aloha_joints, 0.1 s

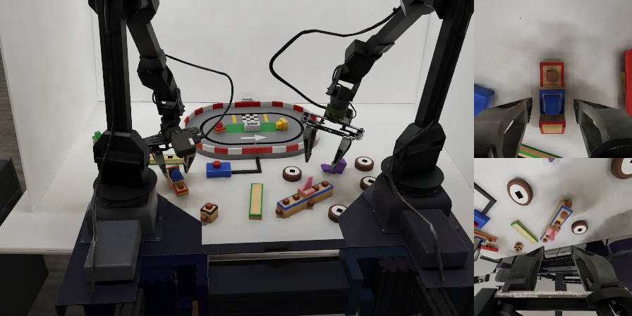R joints 19 -1 51 27 57 33, 161 -145 125, -35 30 -89, -54 -84 -7, 55. L joints -16 9 50 -3 32 144, 243 211 50, -5 -2 -100, -36 93 0, 48. Camera -723 124 713, 84 -6 -55, -7 -100 0
[-0.285, 0.166, 0.868, -0.056, 0.564, 2.520, 0.71, 0.325, -0.017, 0.889, 0.465, 1.000, 0.576, 0.81]

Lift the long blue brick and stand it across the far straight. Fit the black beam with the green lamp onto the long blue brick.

[-0.245, 0.081, 0.808, -0.035, 0.679, 2.525, 0.79, 0.489, -0.026, 0.846, 0.330, 1.029, 0.920, 0.83]
